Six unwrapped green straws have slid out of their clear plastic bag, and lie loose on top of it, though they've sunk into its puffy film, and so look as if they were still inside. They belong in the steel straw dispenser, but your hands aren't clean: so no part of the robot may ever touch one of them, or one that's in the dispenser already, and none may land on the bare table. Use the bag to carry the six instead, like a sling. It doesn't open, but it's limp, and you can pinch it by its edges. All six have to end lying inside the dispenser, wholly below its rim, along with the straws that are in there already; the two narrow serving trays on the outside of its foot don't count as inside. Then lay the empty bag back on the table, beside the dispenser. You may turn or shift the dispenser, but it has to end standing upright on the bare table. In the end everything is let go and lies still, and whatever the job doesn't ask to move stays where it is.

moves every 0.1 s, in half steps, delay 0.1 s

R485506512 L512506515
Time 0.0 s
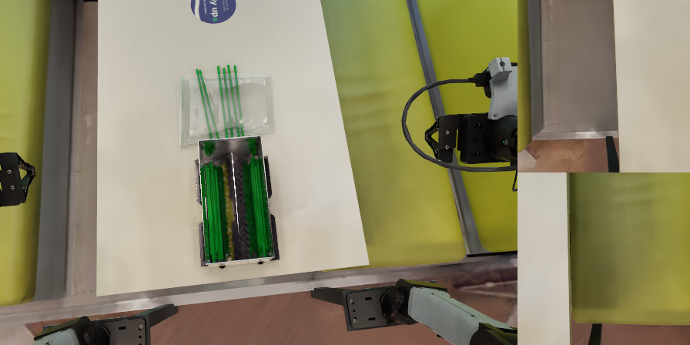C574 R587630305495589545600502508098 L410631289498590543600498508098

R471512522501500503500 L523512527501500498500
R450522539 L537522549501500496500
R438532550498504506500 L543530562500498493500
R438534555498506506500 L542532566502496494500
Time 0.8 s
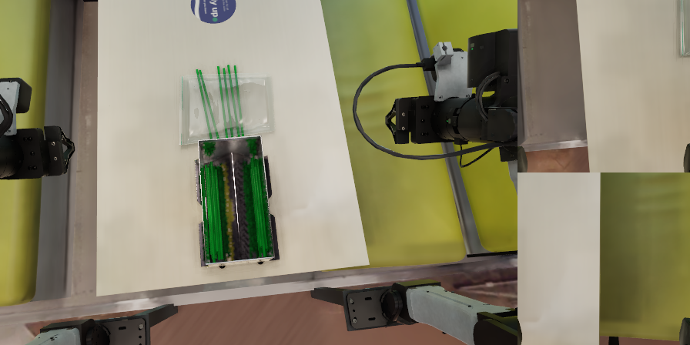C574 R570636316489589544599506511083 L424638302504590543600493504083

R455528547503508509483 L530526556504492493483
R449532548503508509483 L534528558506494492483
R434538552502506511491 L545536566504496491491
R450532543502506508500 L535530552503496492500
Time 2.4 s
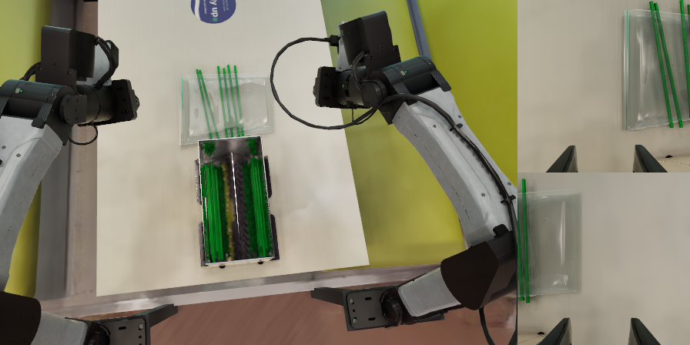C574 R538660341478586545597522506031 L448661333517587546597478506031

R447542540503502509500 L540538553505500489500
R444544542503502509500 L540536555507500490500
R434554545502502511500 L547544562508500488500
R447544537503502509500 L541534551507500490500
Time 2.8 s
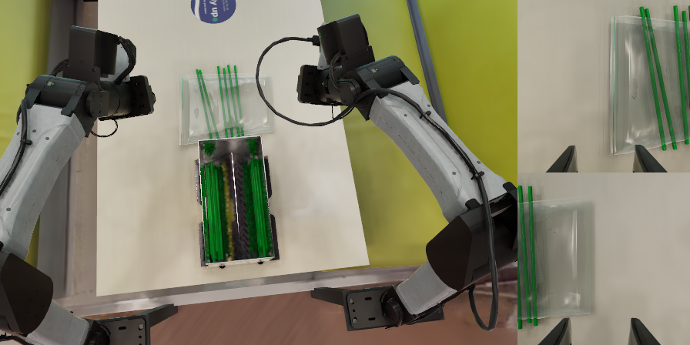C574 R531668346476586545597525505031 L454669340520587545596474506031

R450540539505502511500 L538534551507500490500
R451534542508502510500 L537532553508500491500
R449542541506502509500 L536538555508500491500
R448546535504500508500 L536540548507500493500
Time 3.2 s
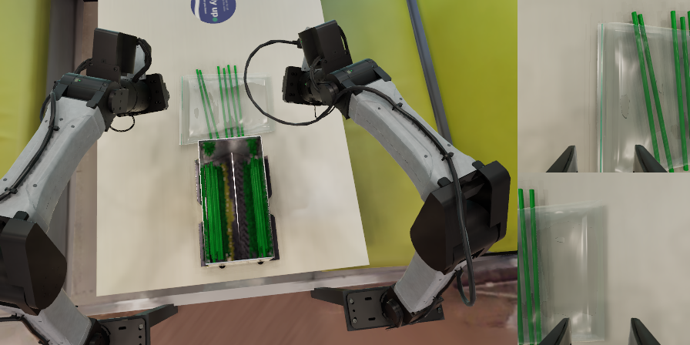C574 R526676350474585545596527504031 L458677345522586546596472506031

R461526527504500508500 L527522535506500494500
R469514525506500506500 L521514530506500494500
R474512521506500506500 L516512527508500496500
R475518520506500506500 L514518526505500496500
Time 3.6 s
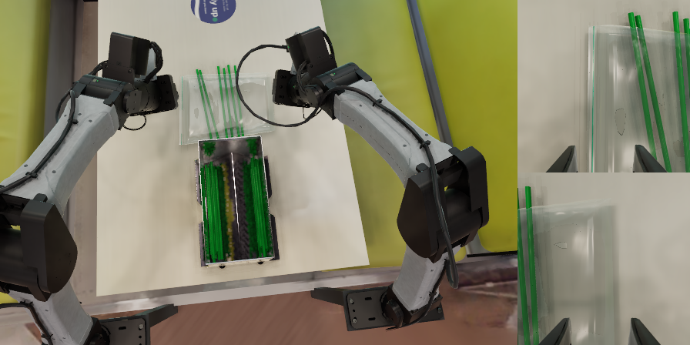C574 R523681352473585545596528504031 L461682348523586546595471506031

R476524515 L513522520
R479526510 L513526516
R481528507 L514522514
R482532505 L513522513
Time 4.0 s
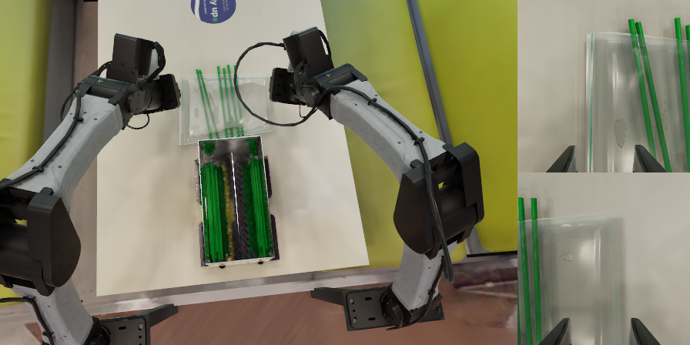C574 R521682355472583547595530505031 L461684350524585547595470506031

R483536501 L513522513
R484534499 L509522511
R486530496 L509520508
R488524497 L508516506
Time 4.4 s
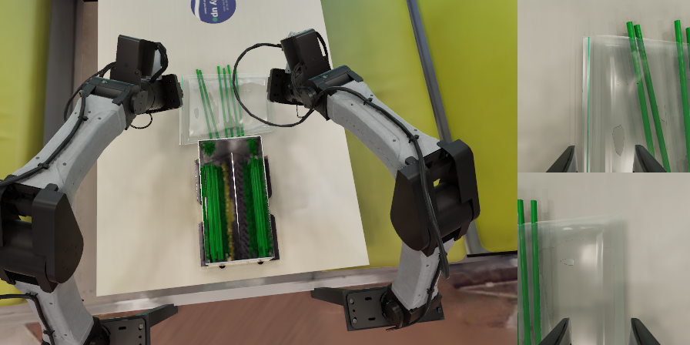C574 R520684355471583548595530505031 L462686351524584548595470506031

R491522496 L507514504
R491522496 L505514503
R491522496 L505514503
R492520494 L506514502
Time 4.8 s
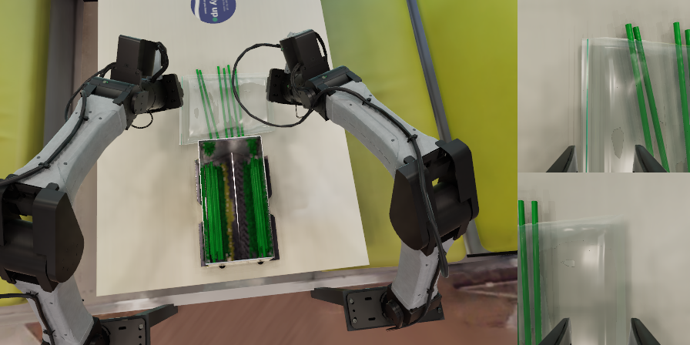C574 R520685356471583548595530505031 L462686351524584548595470506031

R493514496 L506512502
R497506498 L504508501
R500500500
hold
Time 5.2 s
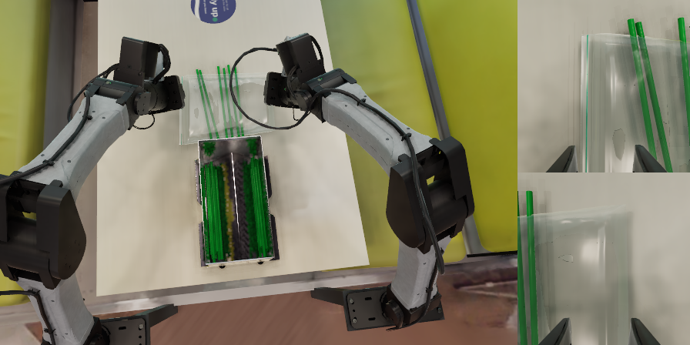C574 R519687355471583547595530505031 L463688351524584548595469506031

hold
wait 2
R500514500 L499516502
R499530502 L496532502
R499544502 L496548502
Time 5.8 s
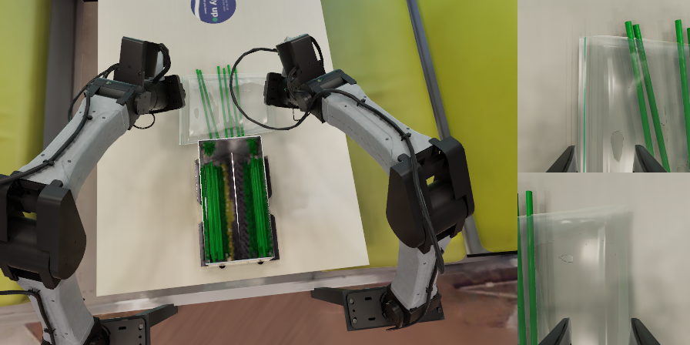C574 R519688355471583547595530505031 L463688352525584548595469505031

R499548502 L494556498
R498542503 L496550499
R497522505 L496530502
R497514508 L498520503
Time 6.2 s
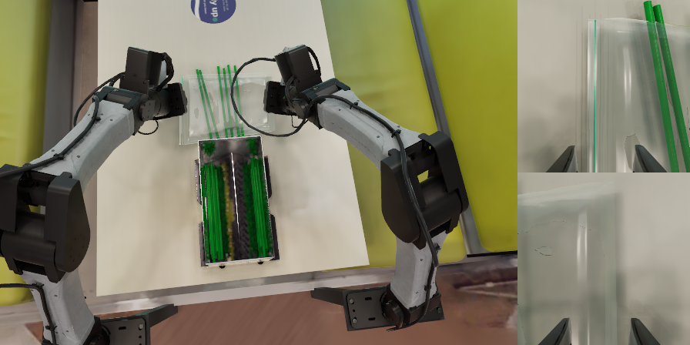C574 R519696354472584546595530504031 L463696351525585547595469506031

R497512508 L498516503
R497518505 L496522499
R498518503 L494522498
R499520502 L495524497
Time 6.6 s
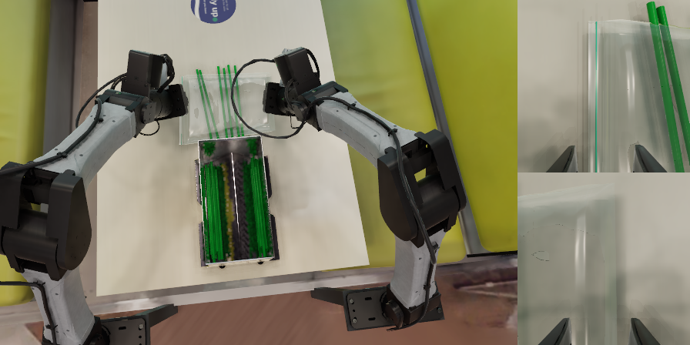C574 R519697355471583547595530505031 L463698352525584548595469505031

R499518502 L497524498
R499518502 L495524497
R500514500 L495522497
R500510500 L495514497
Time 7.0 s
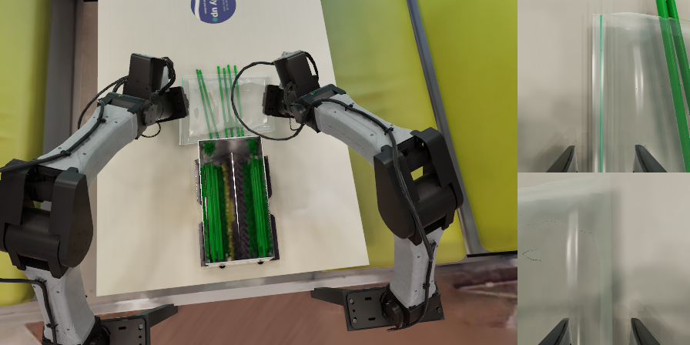C574 R519700355471583547595530505031 L463700352525584548595469505031

R499506502500502500495 L495510497500500500495
R499504502500502500495 L495508497500500500495
R499504502500502500495 L495508497499500502495
R500504500498500499495 L495504497499500502495
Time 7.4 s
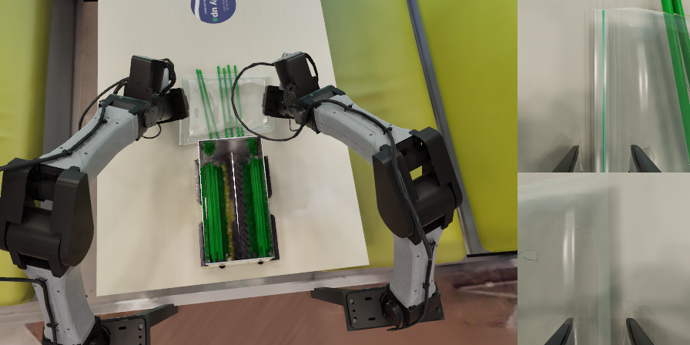C574 R519701355471583547595531504025 L463701352525584548595469505025

R500502500500500500495 L497504498499500502495
R500500500500500500495 L497504498499500502495
R500500500500500500495 L497504498499500502495
R500500500498500499495 L497504498499500502495
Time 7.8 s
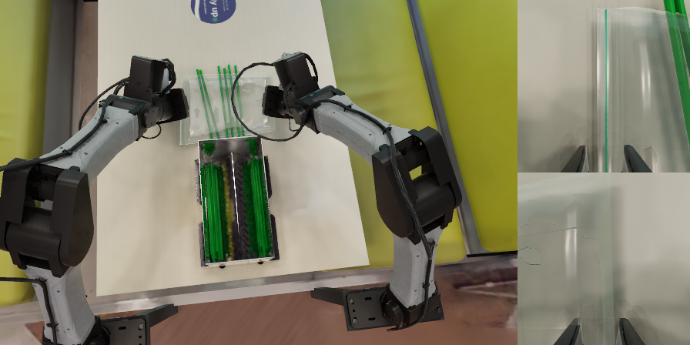C574 R518701355471583547595531504018 L463701352525584548595469505018

R501502498498500499495 L497504498500502500495
R501502498499500497495 L498502499500502500495
R501502498498500499495 L498502499500502500495
R501500498498500499495 L499498502500500500495
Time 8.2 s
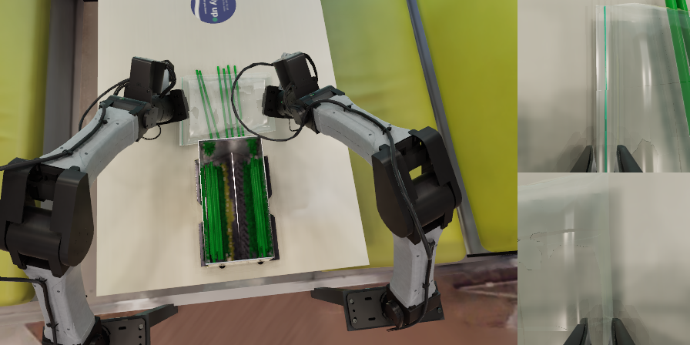C574 R518701355471583547595531504011 L463702352525584548595469505012

R501500498498500499495 L499498502500500500495
R501500498498500499495 L499500502500500500495
R500500500500500500495 L499498502500500500495
R500498500501500498495 L500498500500500500495
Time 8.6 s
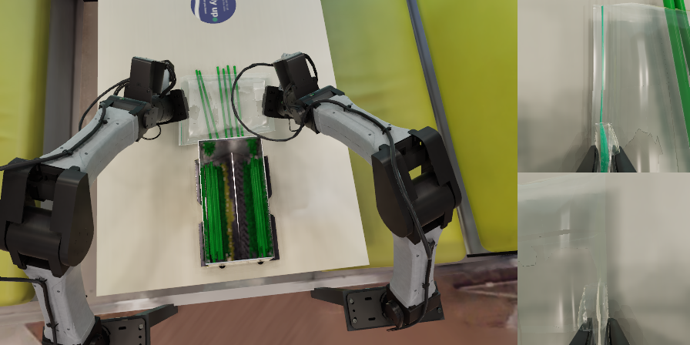C574 R518701355471584547595531504008 L463702352525584548595469505008

R500498500501500498508 L499498502500500500508
hold
hold
hold
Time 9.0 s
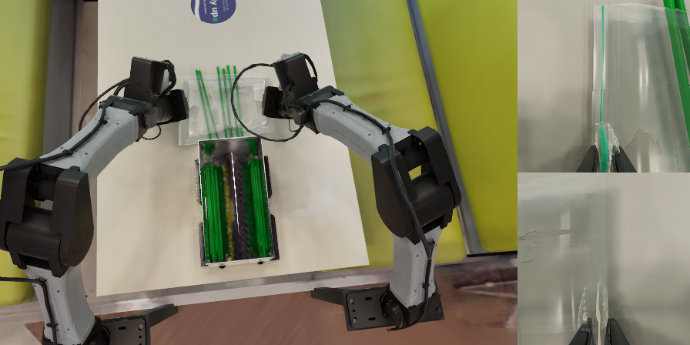C574 R518701355471584547595530504008 L463702352525584548595469504009

hold
hold
hold
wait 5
R496486502500500500490 L504488501500500500490
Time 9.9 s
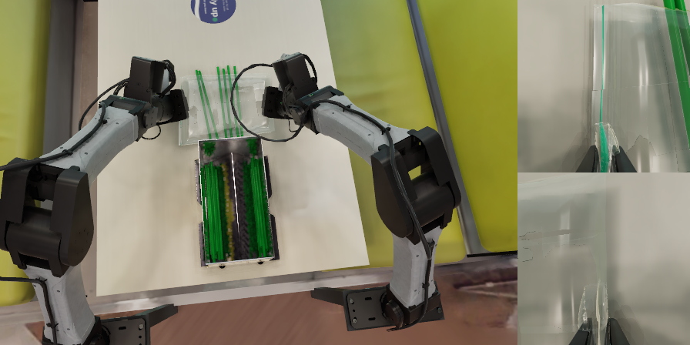C574 R518701355472584547595530504008 L463702352525584548595469505009

R493476503 L507476500
R487458501 L514460500
R481446500 L520446499
R478436497501500506493 L527434499502500497492
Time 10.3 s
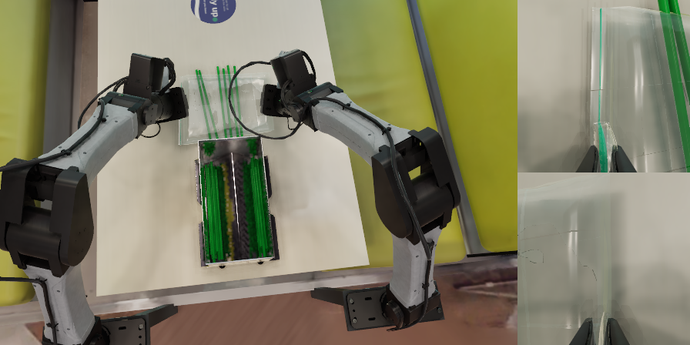C574 R517698355472585546596529504008 L463699352525585547595469505008

R475428498502500508493 L531426497504498493492
R473422497501502513493 L539418495505498489492
R469412496503502517493 L544408495504498486492
R460402495505500522493 L549394499508498481492
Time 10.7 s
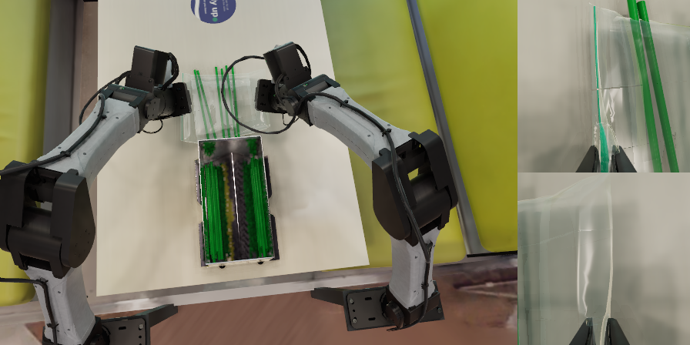C574 R514694355472585545595530503008 L466696352526585545595468506008

R456394495504500527493 L552388498508498477492
R452386497505500532493 L554388495509498472492
R453382495506500535493 L555388493508500469492
R454382494505500537493 L555386493508500467492
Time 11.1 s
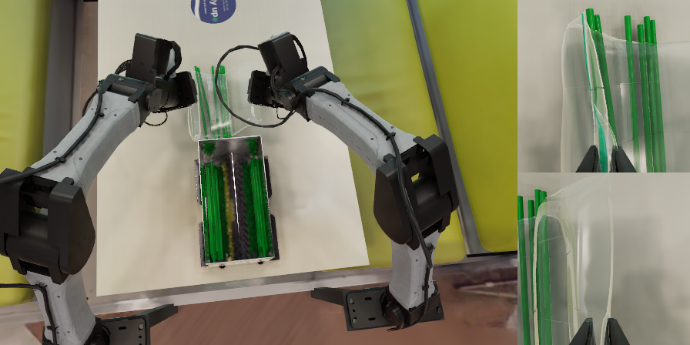C574 R508684354464582545592539502008 L473684353534582547591458506008

R454378494504500538493 L555382493507500464492
R460372495504498541493 L549374494508500462492
R466364494505498544493 L543366493508500462492
R474356495504498541493 L536356493508500462492
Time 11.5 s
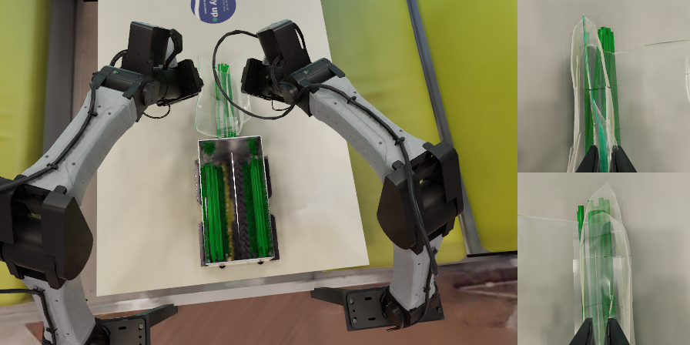C574 R502675354454577544586551501008 L478675353544577547585447507008

R482346498505498539493 L529348493509500465492
R490342501505498532493 L523346491507500471492
R498344496505498525493 L512348489507500478492
R507350490505498518493 L505354482504500486492
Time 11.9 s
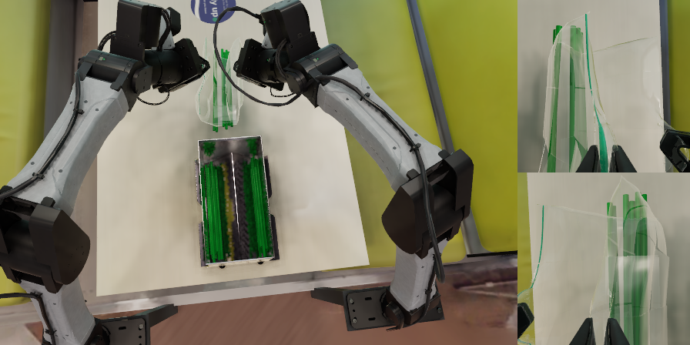C574 R498659355443569544578563502008 L482659354554569548577436506008

R509360482502498511493 L502364475501498491492
R512376467500498507493 L505382460499498494492
R514390457497498505493 L507404449493498496492
R517424437493498503493 L510438430489498498492
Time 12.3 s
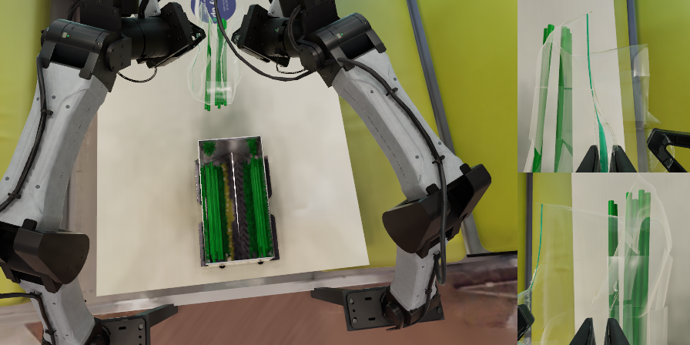C574 R498635354439563548574567505008 L482634353557563553573432503008

R518438421492496502493 L512446417491498499492
R517448406494496501493 L516454400493498500492
R516440396499496504493 L517444391
R514446421504496505493 L509444417505496496492
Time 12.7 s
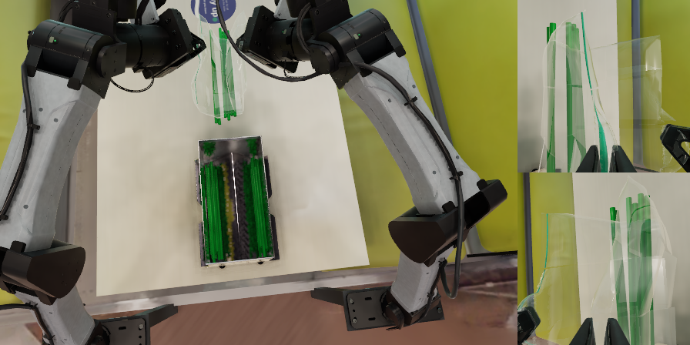C574 R500631344440567543575566502008 L483632343556567548574433507008

R515450426507498507493 L507452423508496496492
R516462429506500506493 L507466423507494497492
R512476441504500505493 L508476441507494497492
R509466436509500508493 L514468435509496497492
